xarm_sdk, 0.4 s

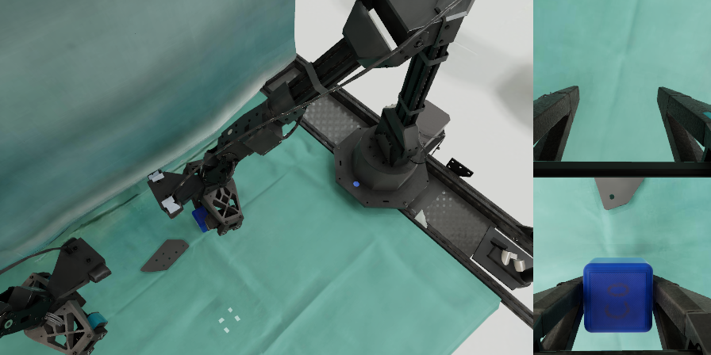R 159 -93 66, 5 41 -91, 99 -16 -2, 39. L 149 168 76, 2 -16 -99, -98 -19 1, 56. Camera -112 -27 724, 34 -30 -89, -67 -74 -1
right.set_servo_cartesian([158.8, -92.9, 65.5, -178.9, -24.5, 80.3])
right.set_gripper_position(593)
left.set_servo_cartesian([149.1, 168.1, 76.3, 179.5, -9.4, -79.1])
left.set_gripper_position(839)

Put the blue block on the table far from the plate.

right.set_servo_cartesian([152.3, -214.4, 65.2, -179.3, -24.9, 73.0])
right.set_gripper_position(419)
left.set_servo_cartesian([166.3, 48.3, 50.7, 179.8, -10.1, -80.3])
left.set_gripper_position(850)
